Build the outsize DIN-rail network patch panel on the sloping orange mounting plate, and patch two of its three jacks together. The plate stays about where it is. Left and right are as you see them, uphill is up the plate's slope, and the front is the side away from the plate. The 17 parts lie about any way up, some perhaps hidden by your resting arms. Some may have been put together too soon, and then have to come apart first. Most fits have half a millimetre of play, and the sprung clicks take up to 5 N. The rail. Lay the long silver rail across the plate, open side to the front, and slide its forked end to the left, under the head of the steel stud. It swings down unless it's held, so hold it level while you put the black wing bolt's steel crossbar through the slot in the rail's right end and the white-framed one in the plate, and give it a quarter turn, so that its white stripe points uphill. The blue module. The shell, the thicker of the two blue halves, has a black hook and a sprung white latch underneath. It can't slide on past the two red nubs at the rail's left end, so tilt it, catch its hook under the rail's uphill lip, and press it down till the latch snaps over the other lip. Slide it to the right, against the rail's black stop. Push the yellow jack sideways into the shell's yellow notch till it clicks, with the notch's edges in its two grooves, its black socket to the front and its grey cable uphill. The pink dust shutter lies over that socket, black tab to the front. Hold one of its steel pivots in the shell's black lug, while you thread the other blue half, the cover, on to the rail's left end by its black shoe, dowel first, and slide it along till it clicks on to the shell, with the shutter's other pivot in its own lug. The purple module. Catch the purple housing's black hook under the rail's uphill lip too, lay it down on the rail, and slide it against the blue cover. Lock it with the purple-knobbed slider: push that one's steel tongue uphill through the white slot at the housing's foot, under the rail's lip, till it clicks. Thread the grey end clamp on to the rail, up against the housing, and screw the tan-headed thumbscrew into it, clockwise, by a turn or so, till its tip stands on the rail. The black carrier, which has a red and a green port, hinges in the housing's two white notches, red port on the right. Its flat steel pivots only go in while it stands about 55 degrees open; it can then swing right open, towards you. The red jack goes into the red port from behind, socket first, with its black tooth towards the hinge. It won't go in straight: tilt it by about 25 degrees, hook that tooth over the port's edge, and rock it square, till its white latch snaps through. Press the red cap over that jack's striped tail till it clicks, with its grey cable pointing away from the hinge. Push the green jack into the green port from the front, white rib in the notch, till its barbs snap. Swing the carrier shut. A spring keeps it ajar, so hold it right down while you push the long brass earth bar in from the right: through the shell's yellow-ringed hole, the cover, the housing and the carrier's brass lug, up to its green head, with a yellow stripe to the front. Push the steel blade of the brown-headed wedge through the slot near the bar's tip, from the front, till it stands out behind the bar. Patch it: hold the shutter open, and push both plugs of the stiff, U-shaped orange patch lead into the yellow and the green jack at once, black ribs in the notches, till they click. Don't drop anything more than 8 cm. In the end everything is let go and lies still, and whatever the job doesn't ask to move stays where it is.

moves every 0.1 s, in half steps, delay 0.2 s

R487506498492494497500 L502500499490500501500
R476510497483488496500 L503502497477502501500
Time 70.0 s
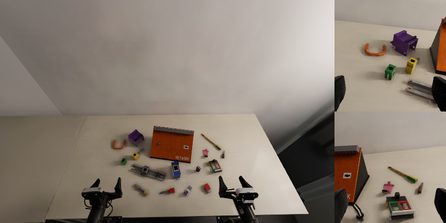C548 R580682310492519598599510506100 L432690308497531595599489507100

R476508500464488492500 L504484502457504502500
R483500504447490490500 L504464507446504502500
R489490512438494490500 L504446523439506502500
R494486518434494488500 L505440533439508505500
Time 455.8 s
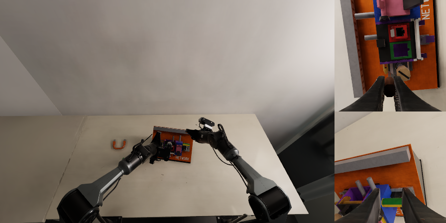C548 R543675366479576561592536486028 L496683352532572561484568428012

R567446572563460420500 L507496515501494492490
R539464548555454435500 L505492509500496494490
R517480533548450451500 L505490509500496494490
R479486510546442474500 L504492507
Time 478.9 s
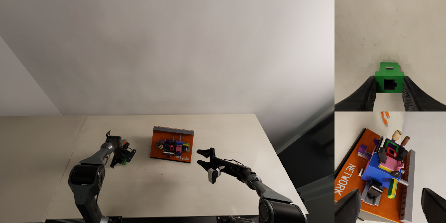C548 R545687338420534550484408537070 L436722345501600502462502407031

L526398469510494512490
L567406492527486522490
L598420513539480527490
L631424527554476520490
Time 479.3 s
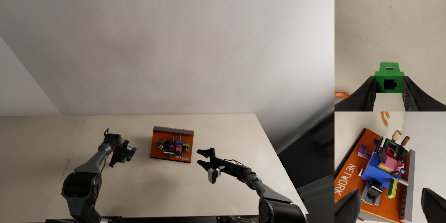C548 R545687338420534550484408537070 L440709342498600506464505407031

L648420534563476509490
L659410529569480491490
L664406520570484480490
L666404500565488468490
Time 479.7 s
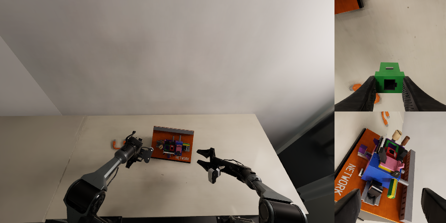C548 R545687338420534550484408537070 L461700344485595529471523407031

L667402489560492459490
L651418489550496457490
L635436495542498456490
L593482526529500467490
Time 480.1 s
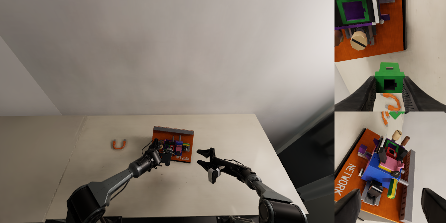C548 R545687338420534550484408537070 L484690343492584554480551417031

L558522553519500479490
L530534556511500488490
L515530545506500495490
L508508528505500496490
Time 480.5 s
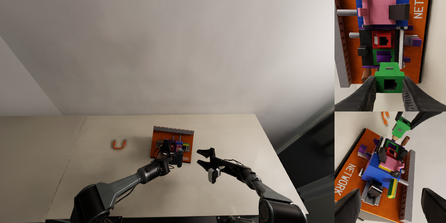C548 R545687338420534550484408537070 L501687344506574567491567427031

L504496517
L505488512505500496490
L505486512505500496490
L505486509505500496490
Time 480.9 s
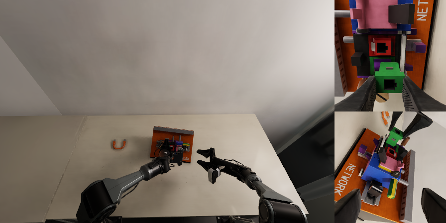C548 R545687338420534550484408537070 L502693349506574567492568427031

L505486509505500496490
L505486509505500496490
L504488507
L501492504
L501496502
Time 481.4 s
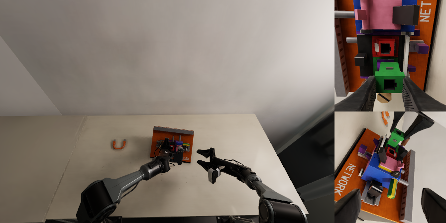C548 R545687338420534550484408537070 L503692350507573568492568428031

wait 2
L500500503
L498502504497500503490
L500504506
L500506506493500504490
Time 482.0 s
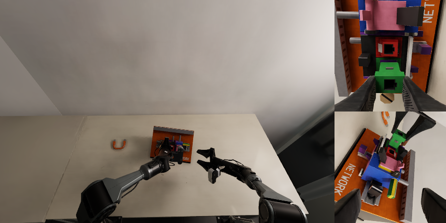C548 R545687338420534550484408537070 L503691350508572569493569428031

L496512501493500504490
L493514498493498504490
L492516497495498504490
L492516497
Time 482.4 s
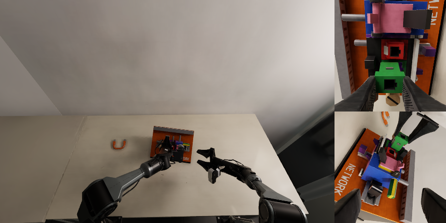C548 R545687338420534550484408537070 L504690352509573568493569428031

L492516497
L492516497
L492518497
L492518497
L492518497
L493518498
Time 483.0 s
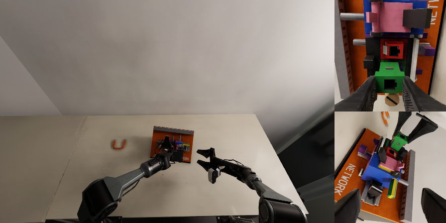C548 R545687338420534550484408537070 L504691352508573568493568427031

L493518498
L496514498
L497510500
L500504500
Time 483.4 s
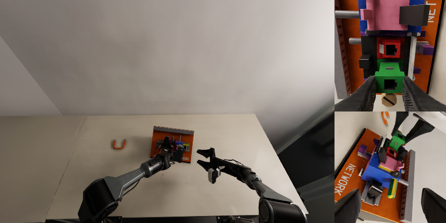C548 R545687338420534550484408537070 L503692352507574567492568427031

hold
hold
L501504502
L501504504
L501504504
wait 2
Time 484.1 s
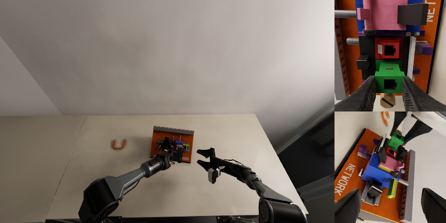C548 R545687338420534550484408537070 L503693352507574567492568427031

hold
hold
hold
hold
